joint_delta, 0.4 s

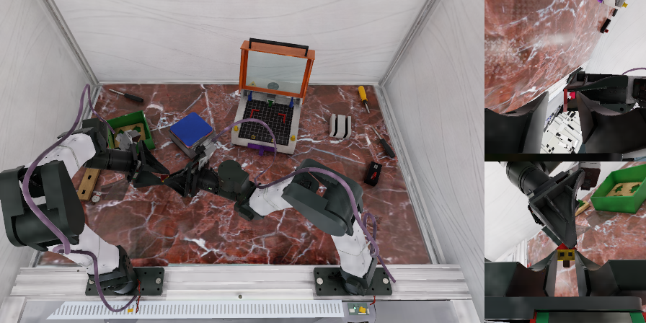R joints 58 119 56 64 -10 30, 250 190 139, 37 93 1, 81 -31 -50, 25. L joints 12 94 58 -53 54 -13, 265 221 128, 19 -79 -58, 33 -51 80, 39. Camera -120 2 857, 51 -1 -86, 0 -100 1

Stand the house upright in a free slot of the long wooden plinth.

R500500500500500500475 L502492499504507499501
